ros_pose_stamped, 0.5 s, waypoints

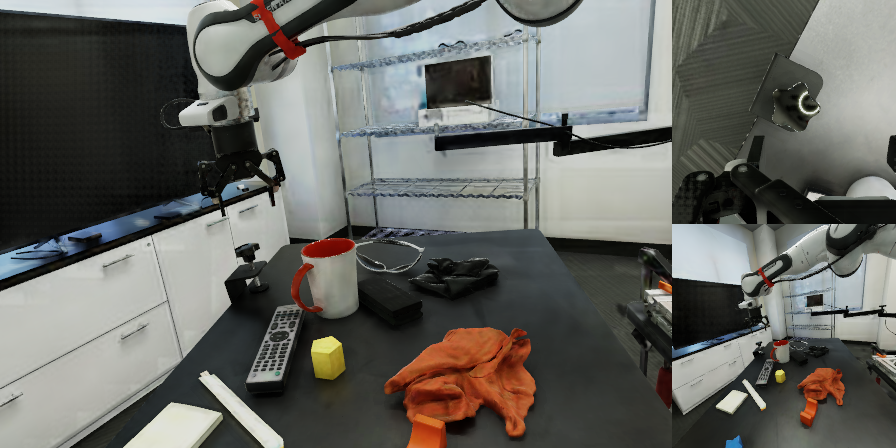R 714 -343 161, 4 -7 -100, -90 -43 0, 88. Camera 409 415 349, 18 -94 -28, -98 -15 -14
pose: {position: {x: 0.7141, y: -0.3426, z: 0.1612}, orientation: {x: 0.846, y: -0.533, z: 0.033, w: 0.019}}
gripper: {position: 0.0875}

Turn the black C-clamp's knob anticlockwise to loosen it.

pose: {position: {x: 0.7102, y: -0.3383, z: 0.1652}, orientation: {x: 0.841, y: -0.539, z: 0.033, w: 0.015}}
gripper: {position: 0.0876}
